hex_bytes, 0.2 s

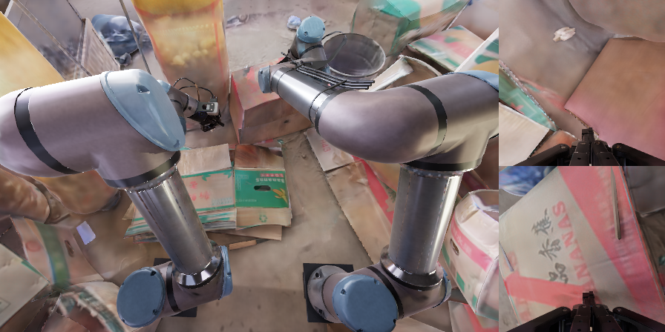R 150 660 728, -10 93 36, -6 36 -93, 0. L -137 744 557, 55 82 19, 49 -49 72, 0. Camera 945, -1 91 42, 100 1 0

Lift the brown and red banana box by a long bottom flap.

800800800800800800FFF82382A892800800800FFF
